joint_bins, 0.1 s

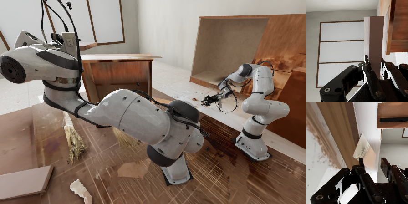R joints -29 48 9 -104 63 102 -62, 570 -273 47, 7 95 -29, 4 29 96, 37. L joints -14 -62 61 -103 -25 122 -24, 216 799 722, 99 -12 0, 0 0 -100, 21. Camera -522 578 823, 83 -21 -51, -25 -97 0

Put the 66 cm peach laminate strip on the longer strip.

123 136 130 134 128 121 125 127 128 128 128 128 128 128 128 0
